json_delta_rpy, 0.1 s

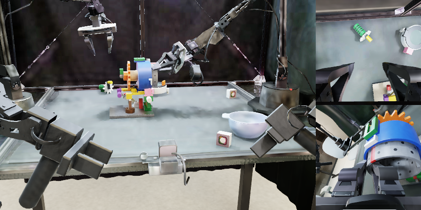R 39 -17 171, -46 83 -32, 68 10 -72, 3. L 273 183 199, 19 -14 -97, -9 -99 12, 52. Camera -1022 106 369, 95 -11 -30, -12 -99 0

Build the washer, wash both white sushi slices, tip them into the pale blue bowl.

{"right": {"grip": 0.00}, "left": {"position": {"x": 8.5, "y": 0.8, "z": -3.7}, "rotation": {"roll": 0.5, "pitch": 0.3, "yaw": 3.6}}}
